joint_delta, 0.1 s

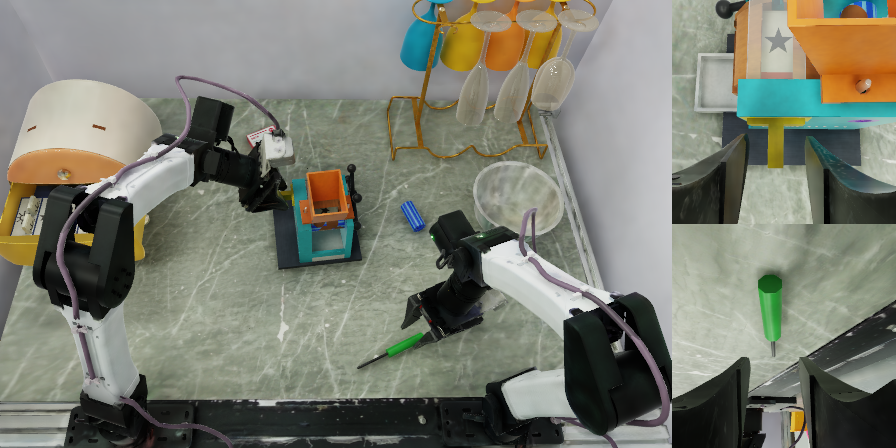R joints 21 77 41 -56 -14 84, 144 -172 60, -12 22 -97, -90 -44 1, 34. L joints -18 111 80 -27 49 50, 393 65 122, 11 -84 -53, -99 -12 -1, 40. Camera -180 3 960, 52 -4 -85, -2 -100 3

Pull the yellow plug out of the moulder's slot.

R500503497508500500501 L500500500500500500495
